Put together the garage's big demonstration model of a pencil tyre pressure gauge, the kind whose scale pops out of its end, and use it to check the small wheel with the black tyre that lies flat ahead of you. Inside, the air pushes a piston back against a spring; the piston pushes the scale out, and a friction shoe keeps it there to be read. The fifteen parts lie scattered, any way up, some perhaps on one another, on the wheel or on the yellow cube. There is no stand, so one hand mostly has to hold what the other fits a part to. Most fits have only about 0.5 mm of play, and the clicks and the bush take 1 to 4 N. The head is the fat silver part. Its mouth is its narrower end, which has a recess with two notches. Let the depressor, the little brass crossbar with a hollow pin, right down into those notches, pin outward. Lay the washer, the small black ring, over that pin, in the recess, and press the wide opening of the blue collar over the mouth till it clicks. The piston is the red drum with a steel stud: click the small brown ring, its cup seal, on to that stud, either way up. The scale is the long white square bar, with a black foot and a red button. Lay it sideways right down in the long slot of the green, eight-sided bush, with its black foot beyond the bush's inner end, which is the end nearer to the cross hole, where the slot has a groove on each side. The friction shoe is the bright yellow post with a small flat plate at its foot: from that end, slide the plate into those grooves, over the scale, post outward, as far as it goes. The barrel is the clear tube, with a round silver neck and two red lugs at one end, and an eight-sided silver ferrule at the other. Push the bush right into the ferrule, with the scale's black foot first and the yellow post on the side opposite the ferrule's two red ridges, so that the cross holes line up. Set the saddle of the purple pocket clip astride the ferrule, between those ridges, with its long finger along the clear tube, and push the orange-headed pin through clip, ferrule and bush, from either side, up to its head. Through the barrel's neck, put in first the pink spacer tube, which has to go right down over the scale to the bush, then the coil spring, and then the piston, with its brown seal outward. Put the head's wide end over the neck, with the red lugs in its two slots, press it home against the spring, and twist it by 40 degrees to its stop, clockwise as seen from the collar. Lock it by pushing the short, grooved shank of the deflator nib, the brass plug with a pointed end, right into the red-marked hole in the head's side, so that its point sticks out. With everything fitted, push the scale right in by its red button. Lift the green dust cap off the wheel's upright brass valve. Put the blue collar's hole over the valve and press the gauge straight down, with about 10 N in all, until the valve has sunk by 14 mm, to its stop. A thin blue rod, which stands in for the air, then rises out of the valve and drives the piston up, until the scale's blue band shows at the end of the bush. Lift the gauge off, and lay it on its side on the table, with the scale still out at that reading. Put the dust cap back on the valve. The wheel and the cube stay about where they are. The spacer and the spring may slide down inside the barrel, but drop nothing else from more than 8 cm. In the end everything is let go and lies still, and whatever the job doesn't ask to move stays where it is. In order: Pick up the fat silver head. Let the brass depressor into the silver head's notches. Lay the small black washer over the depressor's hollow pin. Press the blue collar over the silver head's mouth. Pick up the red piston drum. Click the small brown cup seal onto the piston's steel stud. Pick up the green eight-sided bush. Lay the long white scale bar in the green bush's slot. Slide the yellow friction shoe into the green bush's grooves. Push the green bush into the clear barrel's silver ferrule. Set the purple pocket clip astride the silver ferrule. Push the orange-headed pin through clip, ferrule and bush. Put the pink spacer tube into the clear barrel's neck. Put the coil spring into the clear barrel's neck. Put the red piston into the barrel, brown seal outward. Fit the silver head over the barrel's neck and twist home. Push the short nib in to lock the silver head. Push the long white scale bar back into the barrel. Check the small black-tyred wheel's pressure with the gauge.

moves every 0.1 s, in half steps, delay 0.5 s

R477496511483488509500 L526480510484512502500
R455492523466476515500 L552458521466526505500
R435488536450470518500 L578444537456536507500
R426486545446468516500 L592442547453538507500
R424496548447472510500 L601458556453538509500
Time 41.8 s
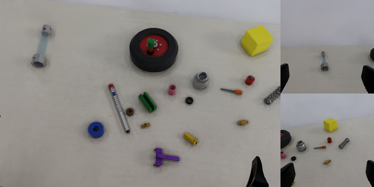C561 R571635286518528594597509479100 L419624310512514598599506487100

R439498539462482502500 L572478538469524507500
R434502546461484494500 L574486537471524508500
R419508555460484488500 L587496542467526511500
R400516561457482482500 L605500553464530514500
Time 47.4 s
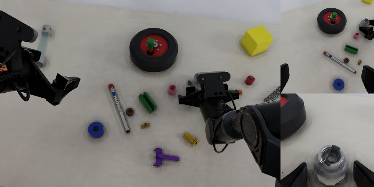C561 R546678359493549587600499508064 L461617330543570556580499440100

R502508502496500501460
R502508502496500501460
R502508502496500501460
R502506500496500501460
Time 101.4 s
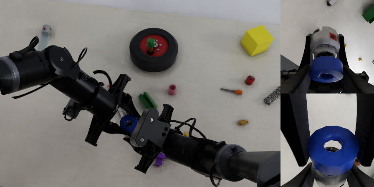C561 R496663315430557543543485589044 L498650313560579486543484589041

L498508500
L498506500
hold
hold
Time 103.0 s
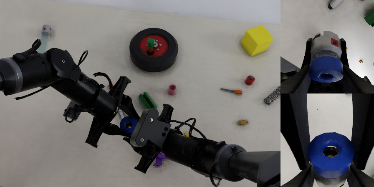C561 R496663315430556543543485589044 L498653313560579485542484589041

hold
hold
hold
L500508498
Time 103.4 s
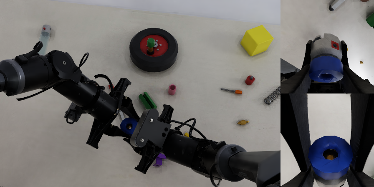C561 R496663315430557543543485589044 L498654313560579485542485589041

L500514500498502500490
L502518498496502499490
L501518496
R498496502 L501520496496502499490
R497492505 L501522496494502499490
R497492505 L499518496
R494488503 L499520494494500501490
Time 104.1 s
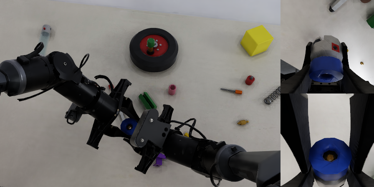C561 R496663314430557543542485589044 L498656313560579485543485589041

R492486503503498506490 L499524494494500503490
R492486503503498506490 L497524492494500503490
R492486503503498506490 L495522495494502503490
R490486503505498505490 L493520495497502505490
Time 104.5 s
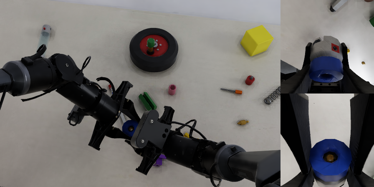C561 R497665314432559542543485589044 L499657312561577483543485589041

R490486503505498505490 L493520493497502505490
R492486503505498505490 L493520493497502505490
R492486503503498504490 L493520493497502505490
R492488503 L493520493497502505490
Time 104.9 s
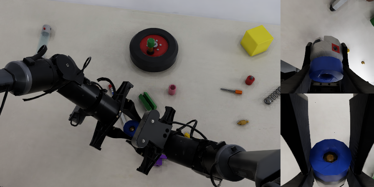C561 R498666314432560543543486589044 L500658312563576483542486589041

R492488503 L493520493497502505490
R492488503 L493520493497502505490
R494490503 L489502496500500510514
R494490503 L484484500502498514508
R494490503 L486484500502498512506
R504508499 L493488497503500508500
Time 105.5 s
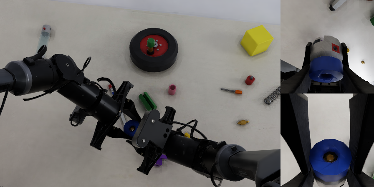C561 R498666314432560542543486589044 L500658312563576482542486589041

R510516497497500492490 L497494494
R512520496497500492490 L499496494
R512518496497502492490 L482472499
R512518496497502492490 L466450503
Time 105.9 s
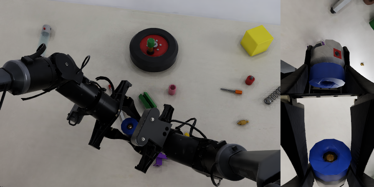C561 R495662315428555543543486589044 L498657313560579484541487590049

R512518496497502494490 L470452500
R514524496493504493490 L482464501
R516524496493504493490 L496476501
R514522496493504495490 L500480500
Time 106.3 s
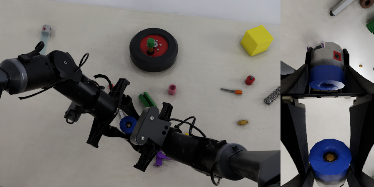C561 R495661315428554543543485589044 L497656313559579485541487590048

R514520496493504495490 L500480502
R512518496493504497490 L500480502
R510514497495502497490 L500484502
R506508497 L500492500
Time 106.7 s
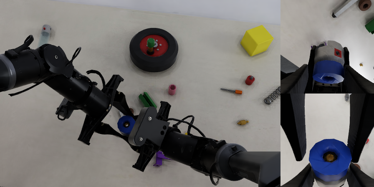C561 R494660315427554543541483590044 L494652313558580484542488590048

R502504500
hold
hold
hold
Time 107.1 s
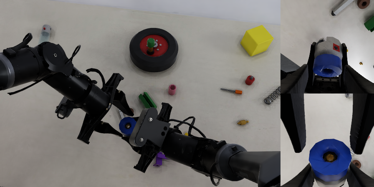C561 R495662315429556543541484590044 L494650314558580484543487590048

hold
R471508494497490505490 L483496509502506502500
R442518490495482509490 L466492517505514505500
R417522486494474513490 L455490525507520507500
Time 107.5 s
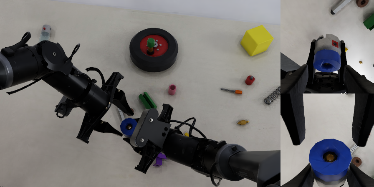C561 R496663315429556543542484590044 L494650314558580484543487590048

R425508487498476514490 L464492517507518505500
R424508481496474515490 L462496516507518505500
R426512477496474515490 L460498514505518507500
R425514475496474515490 L458498514505518507500
R434510476496476513490 L463500512503516508500
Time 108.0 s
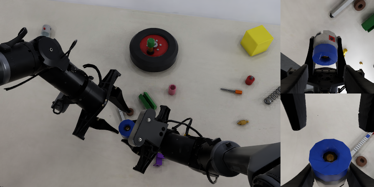C561 R491667314427557537538489592044 L490649316556581483547487587048

R446510480498480510490 L475502506501512504500
R459512484500484510490 L486504502500508502500
R468512487501488508490 L492506501
R472508490503490508490 L496508501
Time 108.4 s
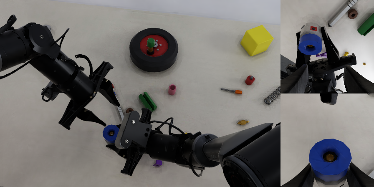C561 R481672312420554526528495596044 L483647319552583481555485582048

R474504492503490508490 L496508501
R477500493505490507490 L496508501
R479500495505492507490 L498508500
R481502497505494505490 L498508500
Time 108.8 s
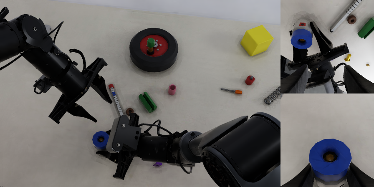C561 R477675310417553519522499598044 L480646320550584480558485580048

R485502496505494503490 L498508498
R487502496505496503490 L498508498
R489502496 L500506498
R491500495 L500506498
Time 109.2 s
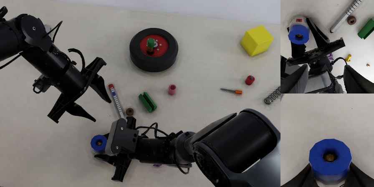C561 R475678309416552517520500598044 L480646320550584480558485580048

R491502495 L500504500
R491502495
R493502495
R495502497
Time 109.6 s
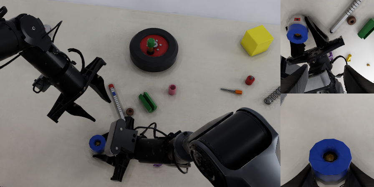C561 R474679309415549517519499598044 L480646320550584480559485579048

hold
hold
hold
hold
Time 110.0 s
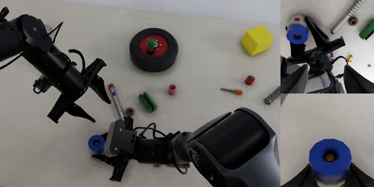C561 R473678309414549516518498598044 L479647320549584479559486579048

R502502498500500498514
R500502498500500498514
R500502498500498498512
hold
R503498504
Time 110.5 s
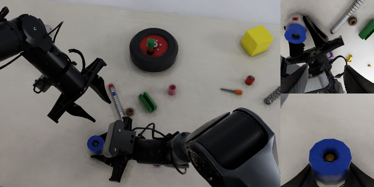C561 R473678308414549516518498598044 L479647320549584479559485579048

R502496502
R500496502
R500496502
R518486499
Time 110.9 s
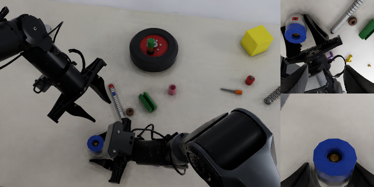C561 R472679307414549515517498599057 L479647320549584479559485579048

R532480497498502500500
R538478496
R536480495
R531480493
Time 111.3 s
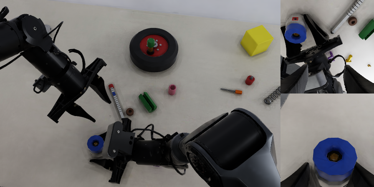C561 R472679307414550515516498599057 L479647320549584479559485579048

R527482492
R523484492
R519484493
R517484493
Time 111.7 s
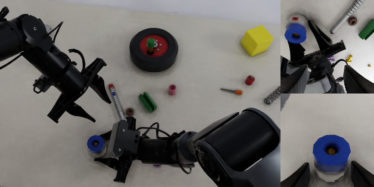C561 R476677308415550515517498599057 L479647320549584479559485579048

R517484493
R517484493
R511486494
R505488495
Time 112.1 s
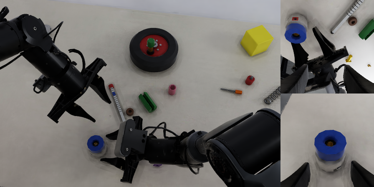C561 R480675307415551515517499599057 L479647320549584479559485579048

R501490496
R501490496
R501490496
R500492498
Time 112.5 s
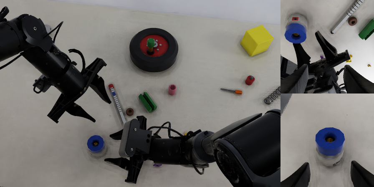C561 R483674307415551515517498599057 L479647320549584479559485579048

R500494498
hold
hold
hold
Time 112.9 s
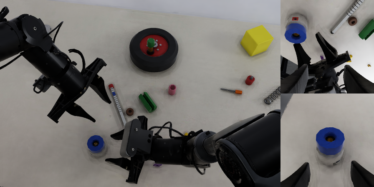C561 R483673306415551515517498599057 L479647320549584479559485579048

hold
R539488520505514495500
R579474543509528493500
R601464570511540490500
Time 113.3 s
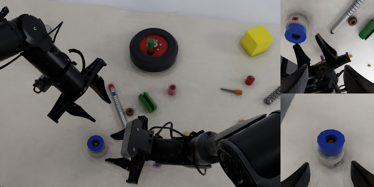C561 R483673306414550515517499599057 L479647320549584479559485579048

R607466591513548490500
R604468602513552490495
R603470604511554492495
R606474603509556495500
R608476601507556495500
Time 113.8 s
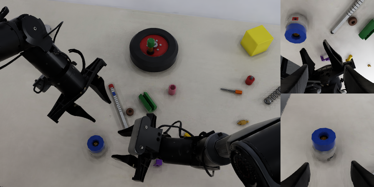C561 R492668311417550526527496596057 L479647320549584479559485579048

R614478598505558495500
R618480598504558497500
R627488590500560498494
R632496583496560501494
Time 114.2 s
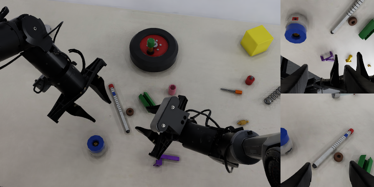C561 R508662326429549551553489584052 L479647320549584479559485579048

R636508571490562501500
R638518560486562502500
R640536546480562503500
R643548535476562504500
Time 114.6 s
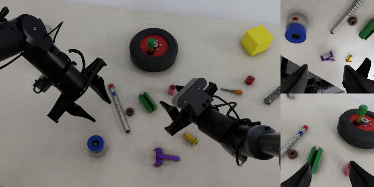C561 R526659341449548571577487563049 L479647320549584479559485579048

R642556519472560504495
R641560509471560506495
R641558499467560507500
R640552491465560509500
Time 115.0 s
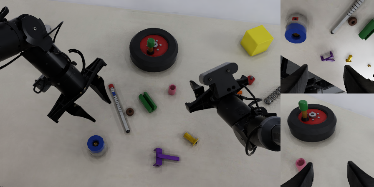C561 R547659351474551582593491534047 L479647320549584479559485579048

R596538490473540506500
R547526491482520505500
R512518496490506501500
R500514500
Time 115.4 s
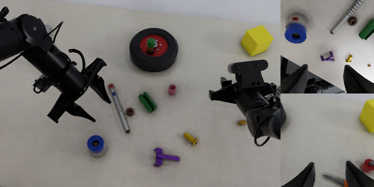C561 R570667354500561579600497502042 L479647320549584479559485579048

R500512500
R498512500
R498510500
R498506500
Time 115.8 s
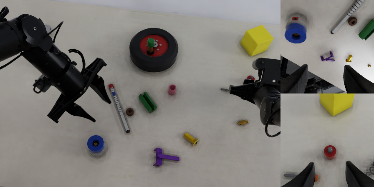C561 R582670352512569572599499485042 L479647320549584479559485579048

R496502501
hold
hold
R500512516
